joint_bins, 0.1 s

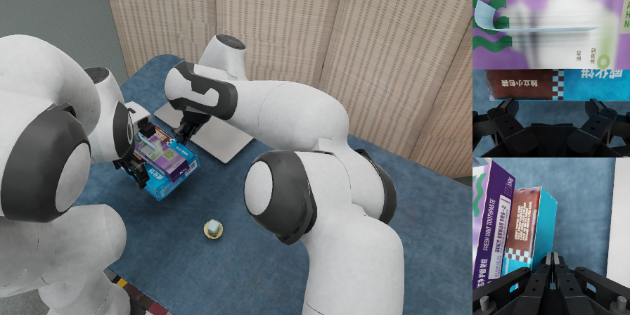R joints 23 52 34 -78 -1 124 -85, 436 348 102, -31 28 -91, 94 -2 -33, 1. L joints 51 -23 -33 -172 -27 150 8, 278 385 105, 2 -1 -100, -14 -99 1, 84. Camera -62 -162 943, 51 34 -79, 56 -83 0

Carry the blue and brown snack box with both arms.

128 128 128 127 128 129 127 1 128 128 128 128 128 128 129 255
